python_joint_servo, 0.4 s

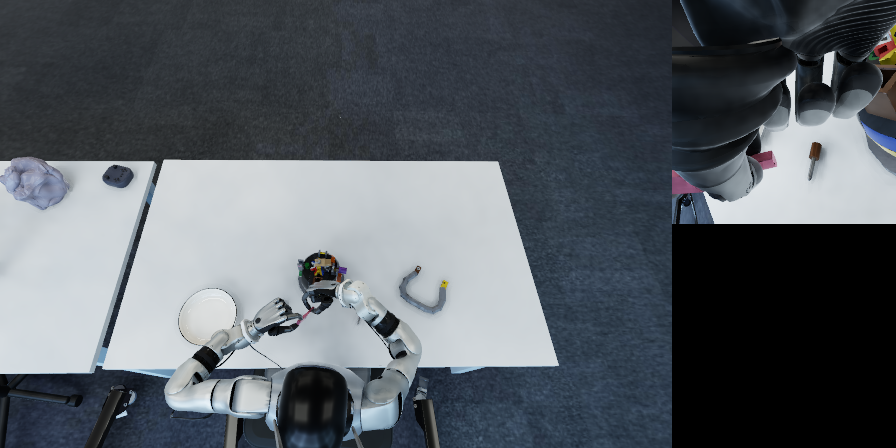R joints -42 -31 43 -8 0 14 51, 231 48 155, -75 51 -42, 59 80 -9, 5, tips -42 82 124, -38 101 124, -32 75 77, -47 78 73, -57 81 60. L joints 8 70 -30 -18 26 -39 34, 191 73 178, -6 -89 -45, 53 -41 74, 19, tips 14 79 130, 12 112 129, 14 81 76, 29 84 75, 42 84 66. Camera -6 -28 1121, 48 2 -88, 8 -100 2
right.servo_j([-0.727, -0.538, 0.756, -0.146, 0.002, 0.241, 0.893])
right.gripper.move(0.005)
right.move_thumb(-0.042, 0.082, 0.124)
right.move_index(-0.038, 0.101, 0.124)
right.move_middle(-0.032, 0.075, 0.077)
right.move_ring(-0.047, 0.078, 0.073)
right.move_little(-0.057, 0.081, 0.060)
left.servo_j([0.145, 1.215, -0.519, -0.310, 0.456, -0.681, 0.599])
left.gripper.move(0.019)
left.move_thumb(0.014, 0.079, 0.130)
left.move_index(0.012, 0.112, 0.129)
left.move_middle(0.014, 0.081, 0.076)
left.move_ring(0.029, 0.084, 0.075)
left.move_little(0.042, 0.084, 0.066)

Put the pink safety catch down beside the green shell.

right.servo_j([-0.727, -0.537, 0.756, -0.146, 0.002, 0.235, 0.897])
right.gripper.move(0.000)
right.move_thumb(-0.042, 0.082, 0.125)
left.servo_j([0.104, 1.231, -0.521, -0.227, 0.437, -0.750, 0.609])
left.gripper.move(0.031)
left.move_thumb(0.013, 0.078, 0.131)
left.move_index(0.011, 0.116, 0.130)
